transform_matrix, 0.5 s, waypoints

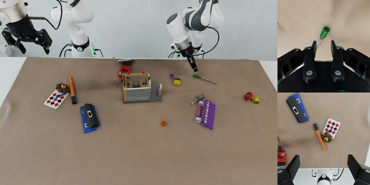R 517 -412 371, -8 -1 -100, -1 -100 1, 88. L 290 351 65, 26 53 -81, -96 9 -25, 35. Camera 1073 -34 853, -60 3 -80, 2 100 3
right matrix: 0.997 -0.014 -0.079 0.517 -0.015 -1.000 -0.009 -0.412 -0.079 0.010 -0.997 0.371; gripper: 0.088
left matrix: 0.065 -0.963 0.260 0.290 -0.844 0.086 0.530 0.351 -0.533 -0.254 -0.807 0.065; gripper: 0.035

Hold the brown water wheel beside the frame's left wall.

left matrix: -0.304 -0.915 0.265 0.291 -0.655 0.402 0.640 0.341 -0.692 0.021 -0.721 0.045
